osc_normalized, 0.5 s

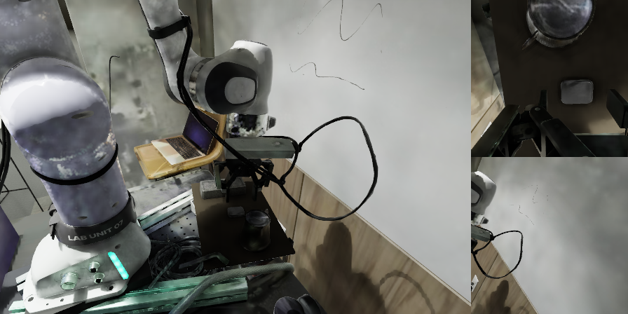R 299 6 112, -11 -10 -99, -96 28 8, 64. Camera 76 -414 499, 39 78 -49, 90 -44 0

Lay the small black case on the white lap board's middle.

[0.069, -0.002, 0.350, 0.002, 0.116, -0.001, -0.45]
